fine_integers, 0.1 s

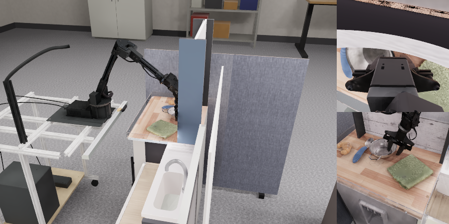R 352 21 27, -7 33 -94, 18 -92 -34, 28. Camera 567 -1086 660, -20 86 -48, 97 23 0
35175,2108,2659,-27864,-2722,575,2775

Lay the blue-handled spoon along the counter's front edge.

35247,1860,3298,-27851,-2618,544,2798
